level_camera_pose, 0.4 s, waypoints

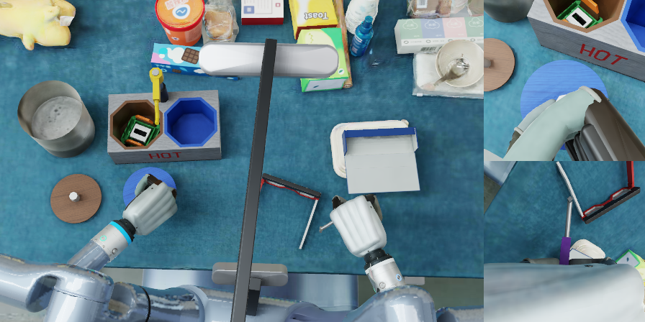R 231 1210 274, 7 91 40, -65 -27 71, 11, tips -12 105 109, -27 119 132, -31 81 85, -49 78 81, -63 79 64. L -200 1259 327, -19 89 42, 92 1 39, 17, tips 15 100 114, 35 119 133, 29 80 71, 47 78 67, 63 84 55. Camera 1356, 0 95 30, 100 0 0
R558803319507591540435473571011t500500500i500500500m500500500r500500500l500500500 L450815332481589542592501539017t500500500i500500500m500500500r500500500l500500500

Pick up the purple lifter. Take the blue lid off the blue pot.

R553796322508583555423470556000 L437829325482588543592500539000
